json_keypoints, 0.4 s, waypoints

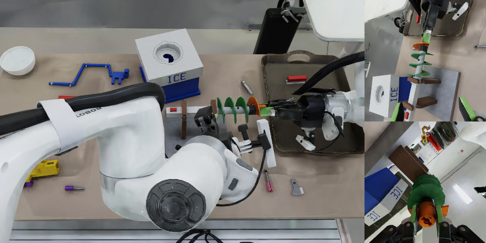R 444 -239 148, -5 100 1, -75 -4 66, 30. L 307 -102 250, 65 -28 -71, -76 -33 -57, 85. Camera -13 -7 858, 51 -2 -86, -1 -100 2
{"right": {"points": [449.6, -358.6, 146.9, 462.9, -237.6, 131.9, 425.2, -239.7, 164.6]}, "left": {"points": [229.5, -68.2, 334.5, 267.7, -119.5, 220.2, 347.3, -85.1, 279.7]}}

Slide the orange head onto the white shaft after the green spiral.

{"right": {"points": [449.8, -358.5, 147.0, 451.3, -238.3, 141.1, 437.5, -239.0, 155.5]}, "left": {"points": [229.6, -67.9, 334.3, 267.7, -119.3, 219.9, 347.4, -84.8, 279.5]}}
